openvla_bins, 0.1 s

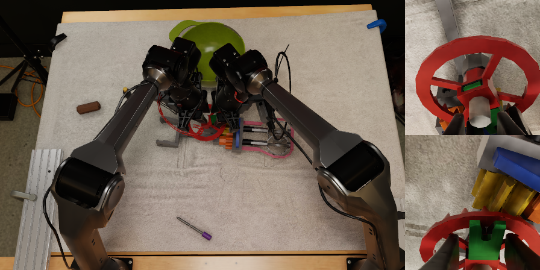R 38 -46 979, -28 42 87, 22 91 -36, 32. L 2 -49 957, 40 41 82, 23 -91 34, 22. Camera 968, -7 -37 -93

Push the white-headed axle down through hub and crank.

128 128 128 128 128 128 80 128 128 127 128 130 127 55
